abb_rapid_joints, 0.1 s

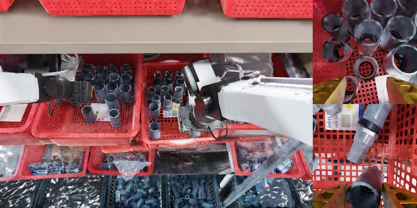R joints 19 105 61 -26 5 14, 368 -114 82, 34 4 -94, 8 -100 -1, 36. L joints 4 118 68 -1 10 11, 498 232 81, 63 -13 -76, -20 -98 1, 44. Camera 52 -5 617, 58 -1 -81, -1 -100 0
T_ROB_R: MoveAbsJ [19.2,104.9,60.7,-26.5,4.8,13.5], vmax, fine, tool0;
T_ROB_R: g_MoveTo 35.5;
T_ROB_L: MoveAbsJ [3.6,117.9,67.7,-0.6,10.3,11.2], vmax, fine, tool0;
T_ROB_L: g_MoveTo 44.2;

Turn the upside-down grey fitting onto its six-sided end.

T_ROB_R: MoveAbsJ [19.3,107.5,60.3,-24.6,4.8,14.2], vmax, fine, tool0;
T_ROB_R: g_MoveTo 0.2;
